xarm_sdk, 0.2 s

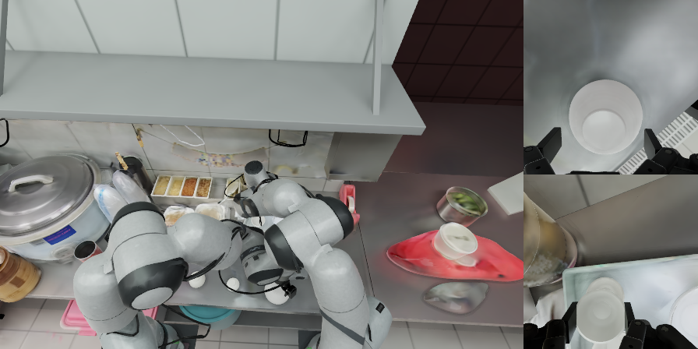R 600 -38 83, 21 -9 -97, -38 -93 0, 51. L 220 -126 63, 0 0 -100, -73 -68 0, 88. Camera -130 -54 1144, 65 1 -76, 4 -100 2
right.set_servo_cartesian([599.5, -37.6, 82.6, 179.9, -13.4, -22.2])
right.set_gripper_position(491)
left.set_servo_cartesian([219.7, -126.3, 63.0, 180.0, 0.3, -46.8])
left.set_gripper_position(850)

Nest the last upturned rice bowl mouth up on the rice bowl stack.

right.set_servo_cartesian([597.7, -38.7, 83.8, 179.8, -13.0, -22.2])
right.set_gripper_position(102)
left.set_servo_cartesian([219.2, -124.7, 63.9, 180.0, 0.2, -46.9])
